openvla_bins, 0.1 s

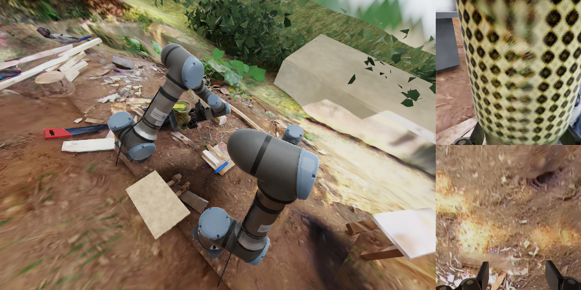R 326 105 1202, 0 52 86, -65 65 -40, 66. L -232 -159 1454, -94 23 25, -7 -86 50, 82. Camera 1264, 0 -51 -86

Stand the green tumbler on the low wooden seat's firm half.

128 128 128 128 128 128 192 131 133 122 128 128 125 122
